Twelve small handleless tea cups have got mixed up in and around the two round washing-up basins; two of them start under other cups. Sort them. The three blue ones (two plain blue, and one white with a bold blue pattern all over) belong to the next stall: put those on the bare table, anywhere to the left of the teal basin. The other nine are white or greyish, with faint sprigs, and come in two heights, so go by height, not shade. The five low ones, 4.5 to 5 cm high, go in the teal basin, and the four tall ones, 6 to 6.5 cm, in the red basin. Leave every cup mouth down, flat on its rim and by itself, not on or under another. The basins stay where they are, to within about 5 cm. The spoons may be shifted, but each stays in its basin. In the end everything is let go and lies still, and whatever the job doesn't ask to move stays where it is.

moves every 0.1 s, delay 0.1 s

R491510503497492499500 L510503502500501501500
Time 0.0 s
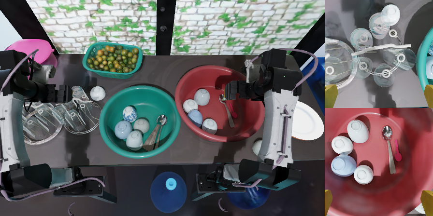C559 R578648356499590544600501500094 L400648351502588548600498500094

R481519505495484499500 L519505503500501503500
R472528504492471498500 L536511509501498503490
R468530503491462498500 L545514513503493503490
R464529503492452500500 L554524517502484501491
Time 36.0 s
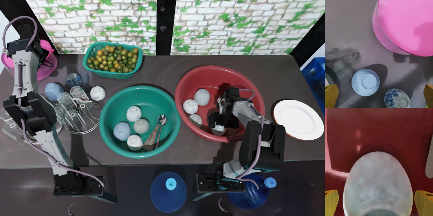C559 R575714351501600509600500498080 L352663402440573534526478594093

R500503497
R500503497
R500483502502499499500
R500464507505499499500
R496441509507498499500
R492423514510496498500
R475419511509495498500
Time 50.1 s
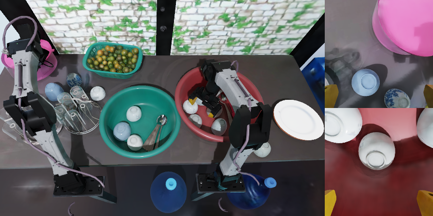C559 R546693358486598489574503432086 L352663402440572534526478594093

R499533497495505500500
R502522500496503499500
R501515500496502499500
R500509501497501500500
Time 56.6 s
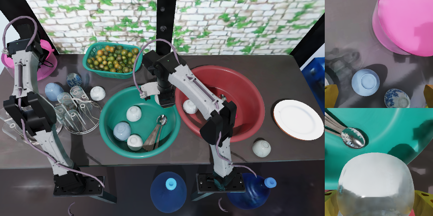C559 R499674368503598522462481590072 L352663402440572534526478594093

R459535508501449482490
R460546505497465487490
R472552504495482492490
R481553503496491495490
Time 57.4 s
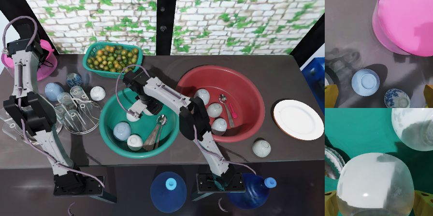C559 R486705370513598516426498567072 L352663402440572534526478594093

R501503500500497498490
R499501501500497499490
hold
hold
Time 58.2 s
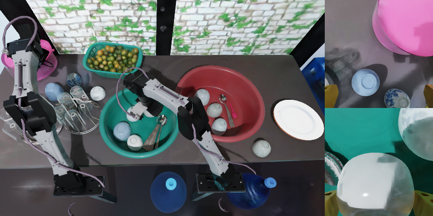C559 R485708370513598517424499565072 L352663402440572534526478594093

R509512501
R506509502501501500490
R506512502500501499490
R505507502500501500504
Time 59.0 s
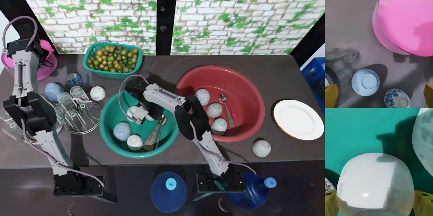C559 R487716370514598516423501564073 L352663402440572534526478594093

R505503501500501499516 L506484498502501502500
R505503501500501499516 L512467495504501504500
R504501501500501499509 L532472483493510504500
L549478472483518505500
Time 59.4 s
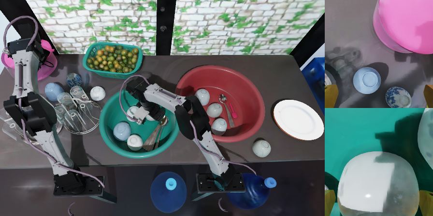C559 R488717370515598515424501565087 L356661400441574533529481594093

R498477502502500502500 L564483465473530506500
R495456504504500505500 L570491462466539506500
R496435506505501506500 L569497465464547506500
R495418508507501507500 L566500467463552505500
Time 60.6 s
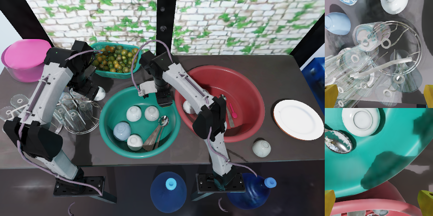C559 R502678375506598520496480598087 L418662364473593524583535457093

R515476497499566522500 L565541464469563498500
R515478497499566521500 L567552463466561497500
R514480496497567521500 L566553466471550497500
R513482496496567520500 L564553471476540497500
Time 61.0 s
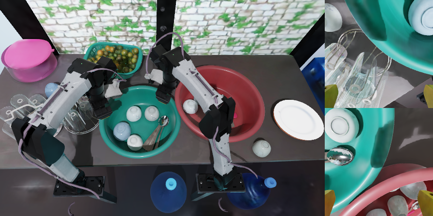C559 R510674376502598518559484580087 L439674352482598508540515409093

R513484496495567520500 L552558478483528498500
R513485497495567519500 L540563481488519498500
R513486497495567519500 L518556487490509501500
R513486497494567518500 L503546492491502503500
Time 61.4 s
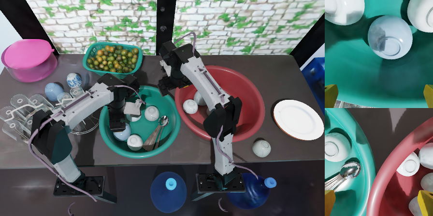C559 R517673377498599514596498527087 L453691346484599502516505401093

R513487498494567517500 L498529497493499503500
R513489499493567516500 L498518497495499502500
R514491498492567515500 L499512498496500501500
R514492498492567515500 L500511498496500501500
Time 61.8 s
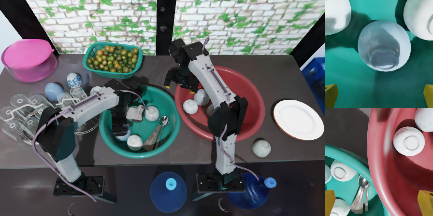C559 R523674377493599510592510463087 L452696346482598500516503401093

R515497499491567513500 L500510498496500500500
R515501501490567512500 L500510498496499500500
R517498504491567512500 L500509498497500500500
R519494505493567512500 L501507498
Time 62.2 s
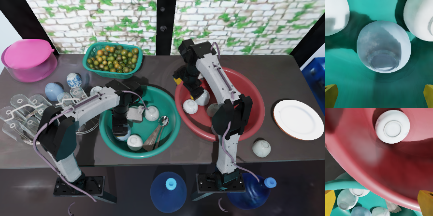C559 R531677377490599505549509413087 L452698346481598498516501401093

R524510507494558509500 L501503498
R529525508494548506500
R522543505494531504500
R512554503495519503500
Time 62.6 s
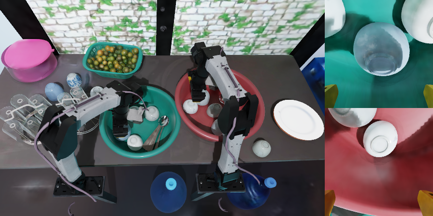C559 R541688380488599504499504400087 L453699345482598497516500401093

R500546498496508501500
R495535496496502499500
R494519498
R495511499
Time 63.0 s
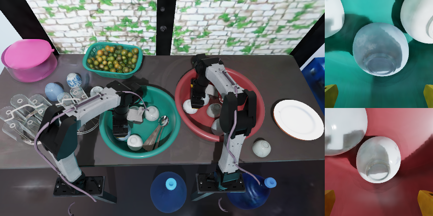C559 R542701379488599501494501400087 L453699345482598497516500401093

R496504500
R496502501
R496502501
R496502501
R496502501
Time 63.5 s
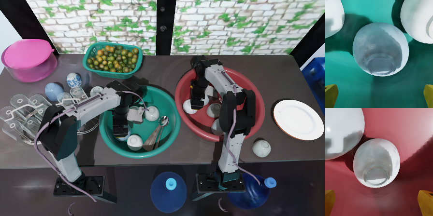C559 R542702379488599501493500400087 L453699345482598497516500401093

R496501501
R497499501
R498498501
R499498501
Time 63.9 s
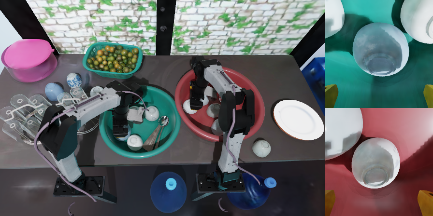C559 R542702379488599500493499400087 L453699345482598497516500401093

R499498501
R499498501
R500498502
R500498502
R500498502
R500498502
R500498502
R500498501
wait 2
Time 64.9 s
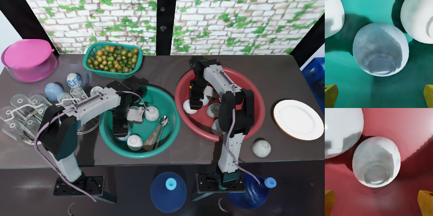C559 R541702379489599500493500400087 L453699345482598497516500401093

hold
R499512499499500500500 L499513499500500501500
R497526498 L499526497499499501500
R497537495497500499500 L498534495
R500545487493500498500 L498537496498499502500
R503538488494500498500 L498530498
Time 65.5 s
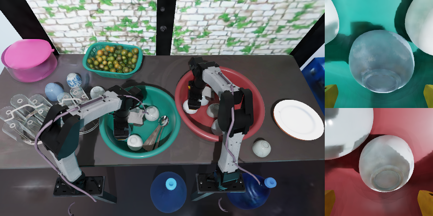C559 R540709382488599504493503400087 L453709345483598498515501401093

R505528491496500499500 L499521499499499501500
R505518492497500499500 L500511500
R505513491496500499500 L499505500
R505512490496500499500 L499503499
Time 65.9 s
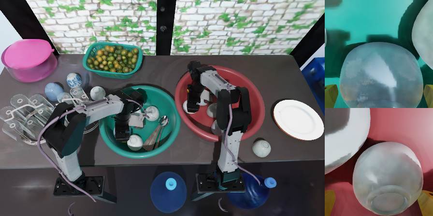C559 R540713382488599504493503400087 L452713345482598498515500401093

R505511490496500499500 L500503499
R505511490496500499500 L500503499
R505511490496500499500 L500503499
R504509492497500499500 L499503500
R503505496 L500502500
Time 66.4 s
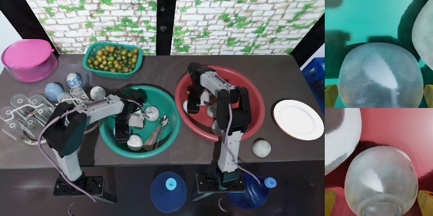C559 R540716380488599501493500400087 L452714345482598497515500401093

R502502499
hold
hold
hold
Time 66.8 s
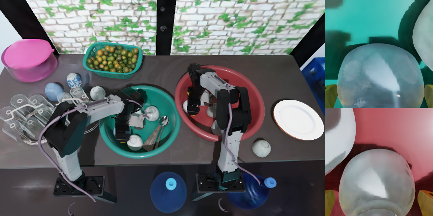C559 R540716379489599501493500400087 L452714345482598497516500401093

R500500500500500500460 L500500500500500500465
R500500500500500500460 L500500500500500500465
R500500500500500500475 L500499500500501500476
R500500500500500500475 L500499500500501500476
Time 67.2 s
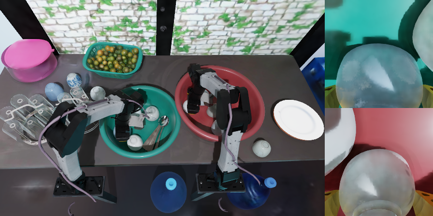C559 R540716379489599501493500400074 L452714345482598497516500401083

R500500500500500500475 L500499500500500500476
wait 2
R499482503502500501490 L502482504503500499490
R498464507504500502490 L504465507505500497490
R498444507505500502490 L504444507506500496490
R497428512508500503490 L507427509508500495490
R496417511508500503490 L501413508510497494490
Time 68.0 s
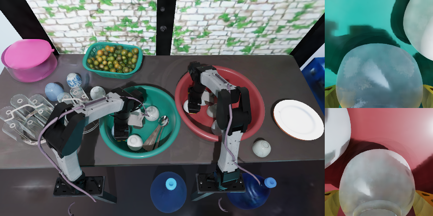C559 R541708377490599496493495400074 L451704343480598494516497401083

R495412509507499502490 L494407507512492494490
R484402502514493504490 L482418497516477491490
R474398495520487506490 L473430489520462488490
R457412480522473505490 L471444483520449487490
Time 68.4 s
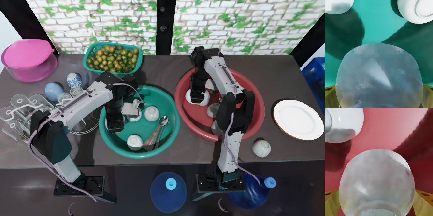C559 R539684378489599499497499400074 L446680343485599501533506406083

R444424472524461504490 L474454483519442485490
R436456466517450501490 L478467485516438484490
R434482465511444498490 L478475486514436483490
R434500464507440496490 L479479485511436482490
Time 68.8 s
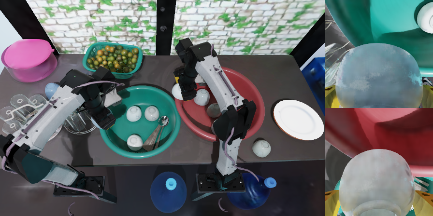C559 R518670369485598510543515411074 L437668339495599514581512443083

R433509464504438496490 L479481485510435481490
R433522463500441496490 L481483486508435480490
R433528463498445498490 L482485486507435480490
R439539464495456498490 L482487487505435479490
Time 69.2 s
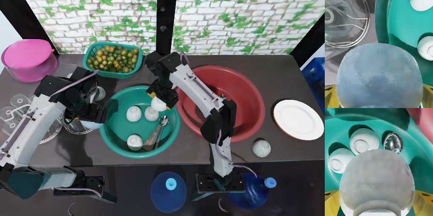C559 R495680358490599499588509453074 L429663335500598521600499505083

R445546466493465497490 L482488487505435478490
R458541476495478499490 L483489486504435478490
R466532485498486502490 L484490486503436477490
R483525496499495502490 L483492486502437477490
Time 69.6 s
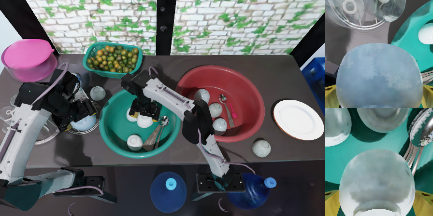C559 R480698350497599490598501481074 L421661332504597525573480565083

R497528501498500499490 L483494485501437476490
R502522500497501498490 L484496484500438476490
R502511499 L484497484499438476490
L483499484499439476490
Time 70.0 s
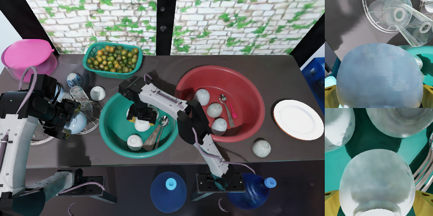C559 R480706350500599488598498482074 L413661328506596527512472595083

R497495500 L482501484499439476490
R498495500 L478509482497442478490
R498495500 L475516481495445479490
R498495500 L475536485487459485490
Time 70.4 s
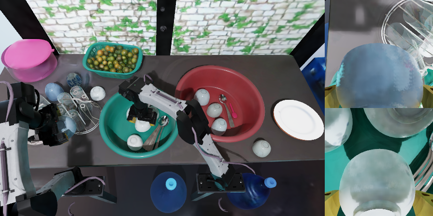C559 R480706350500599488598498482074 L403665323508596527446481582083

R498495500 L477552489481473489490
R498495500 L486564496488486495490
R498495500 L493570497496494500490
R498495500 L500572494498497500490
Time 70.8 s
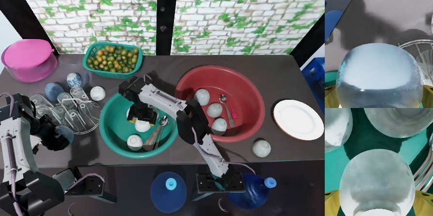C559 R480706350500599488598498482074 L398687322512598515428498570083

R498495501 L502572493497498499490
R499495501 L501560494497498499490
R499495501 L502548493497499499490
R499496501 L502529498500501500490
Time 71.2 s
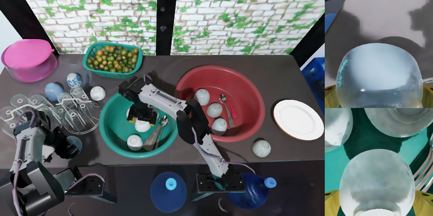C559 R479706350499599488598498482074 L398709321512598513428500569083

R499496501 L503519502501503499490
R499496501 L503508503
R499496501 L502503502
R499496501
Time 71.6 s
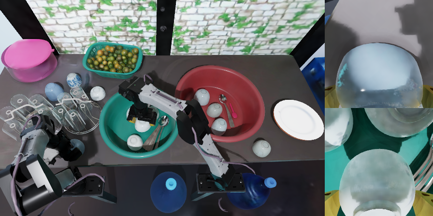C559 R479706350499599488598498482074 L398714321513598512428501569083

R499496501 L501499501
R499496501 L502499501
R499496501 L502499501
R499497501 L501499501
L501499502
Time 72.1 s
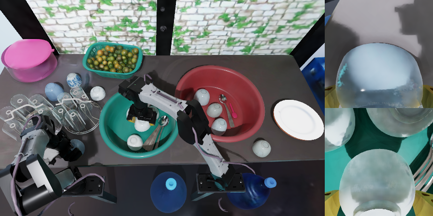C559 R479705350498599489598500482074 L398714321513598512428501570083

L501498502
hold
hold
hold
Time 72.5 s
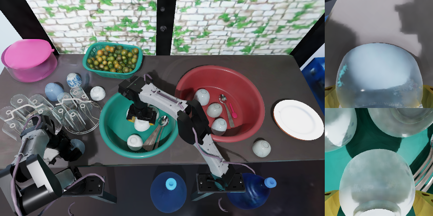C559 R479705350498599489598500482074 L399714321513598513429500570083

hold
hold
hold
R500504496501501500490 L501503499499499500514
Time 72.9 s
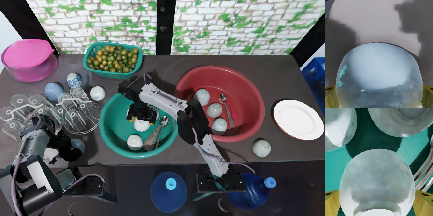C559 R479705350498599489598500482074 L399714321513598513429500570083

R500508492502501501490 L501506498
R502520490500501500490 L501506498498499500510
R506531489497501497490 L501505497
R507539489496501494490 L500504498
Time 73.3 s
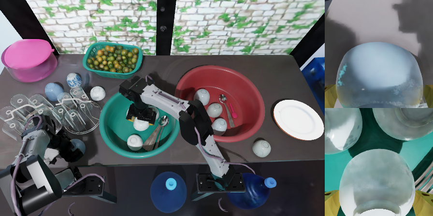C559 R478707351494599492598505481074 L399715321513598514430499571093

R507540489495500493490 L500504497
R507533490496500493504 L497485502501498501500
R506529490495500494500 L495466506504498503500
R507528489495500493516 L493441508505499504500
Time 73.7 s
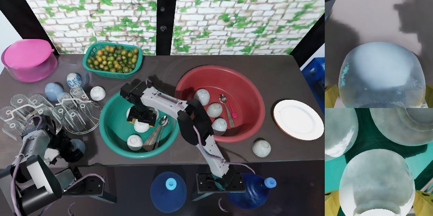C559 R478710351494599492598504481074 L400712320514598512429501571093

R506527489495500494516 L492425510506499504500
R507527490495500494509 L495420509503499503500
R507527490495500493500 L496420509501500502500
R503501493498500497500 L497420521504511505496
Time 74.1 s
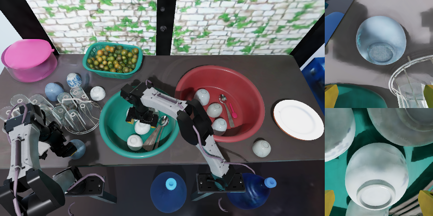C559 R479713350496599490598502481089 L400687321513598513430500571093

R497471498501500501500 L497423532506521508500
R503444503503502503500 L500433545512537513500
R507427511505504506500 L502443552515548517500
R528425506505506504500 L503458552514556519500
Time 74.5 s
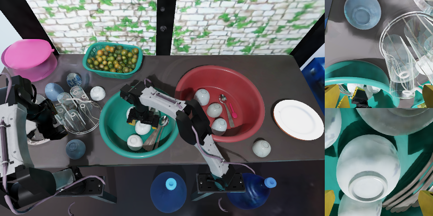C559 R481706347501599486598497480089 L402663335510597522456485588090

R545427502506508503500 L503468550511559521500
R560433499507511502505 L502479549509562523500
R569443495506512501505 L501484550509564525500
R575454492506515500500 L501490550507565526500
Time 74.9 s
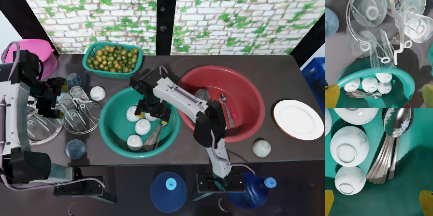C559 R498685345497599489596500471093 L405655352508596528518471594090

R577461491507516500500 L501493551507566526500
R580468490508520499500 L501500552505566527500
R581472490509522499500 L500504552505566527500
R583478489510526498500 L501513556503567527500
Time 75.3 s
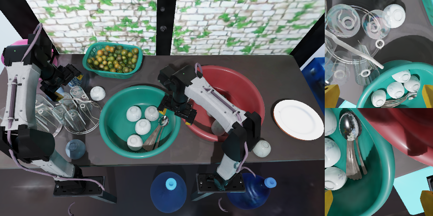C559 R523674340494600496588503452093 L408656370507595529576476560090

R583482488511528498500 L502520560502567526500
R583487487511533497500 L503536564500561523500
R583490486511537496500 L503548565499555520500
R583495485509542493500 L502553552499537515500
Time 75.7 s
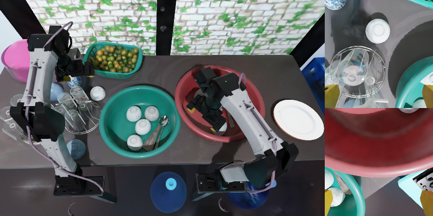C559 R550670335495600508565510424093 L412667390505596526600494503090

R583498484506545492500 L502552541501522510500
R583505486500548491500 L500556526500511506500
R582510486494550491500 L499568516496506504500
R583509489492549494500 L495570505492502501500
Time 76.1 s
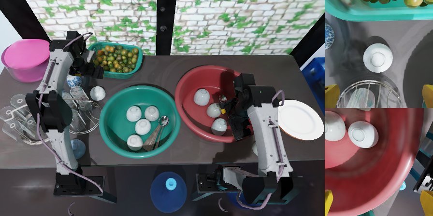C559 R576670330506599510516509402093 L413685403504595530599500485090

R584506491493548495500 L493563499491500500500
R583510490495543497500 L494538498494500500500
R581512489498538496500 L494518499497500500500
R573525487499530497500 L494507501
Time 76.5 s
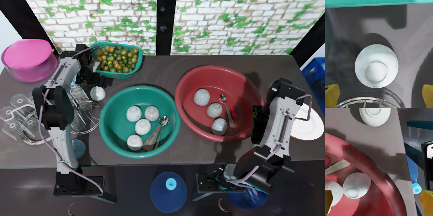C559 R603677325507600497464499407093 L413699403504597523599499485090

R565536485499523499500 L494506501
R546543485499515499500 L495506501
R529546486499509500500 L495506501
R511538492499503500500 L496506500
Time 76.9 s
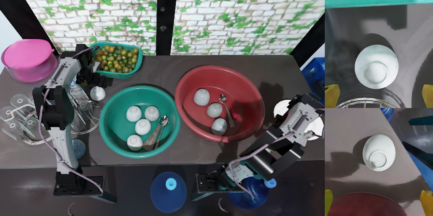C559 R621691322509600497442503419093 L413699403504597523599500484090

R502531495497501501500 L497506500
R499519496497499502500 L498504500
R500508497 L499503499
R501501497 L500501500
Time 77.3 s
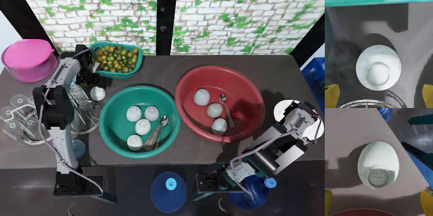C559 R621699321506600495441500419093 L413701403504597522599500484090

R501500498
R501500498
R501500498
R501500498
R501500498
R501500498
R501499498
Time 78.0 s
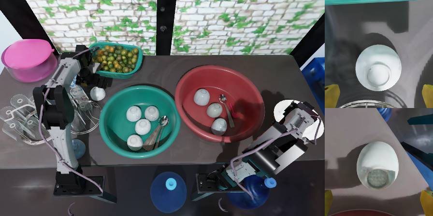C559 R621699321506600495442500419093 L413701403504597522599499484090

R501499499
R502499499
R501499499
R501509497 L496505499501506500500
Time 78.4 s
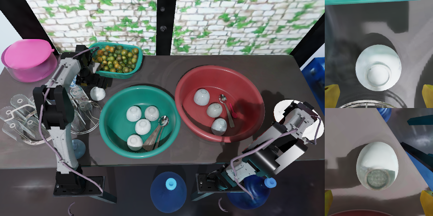C559 R621699321506600495442499419093 L413701403504597522599499484090

R501518496499500500500 L493511497503513499500
R500529494 L493531494500514499500
R500536495 L497543490496512500500
R498535495498500503500 L503533495498508501500
